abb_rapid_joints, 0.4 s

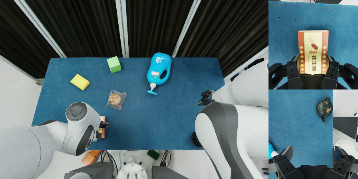R joints 0 -41 0 -154 0 113 44, 330 -248 301, 0 1 -100, -100 -2 0, 85. L joints -9 -4 -1 -173 -1 169 118, 296 199 40, 0 0 -100, -13 99 0, 51. Camera 193 1 835, 39 3 -92, 7 -100 0
T_ROB_R: MoveAbsJ [0.2,-40.6,-0.1,-153.9,0.2,113.3,44.0], vmax, fine, tool0;
T_ROB_R: g_MoveTo 84.9;
T_ROB_L: MoveAbsJ [-8.7,-3.7,-1.2,-173.1,-0.9,169.4,118.4], vmax, fine, tool0;
T_ROB_L: g_MoveTo 50.8;

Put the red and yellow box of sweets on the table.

T_ROB_L: MoveAbsJ [-7.7,1.4,-0.4,-171.3,0.6,172.9,118.6], vmax, fine, tool0;
T_ROB_L: g_MoveTo 10.6;
